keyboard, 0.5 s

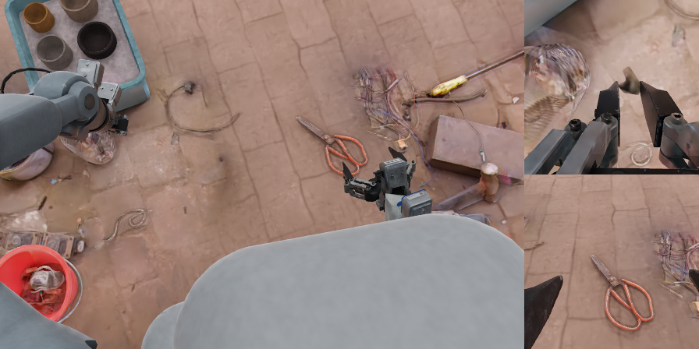R 215 957 249, -24 58 78, 95 -1 30, 101. L -321 1039 328, 2 99 13, 99 0 -15, 18. Camera 1189, 0 98 21, 100 0 0

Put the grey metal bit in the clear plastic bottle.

L> a70 r16 s3 k7 q7 j1 x3
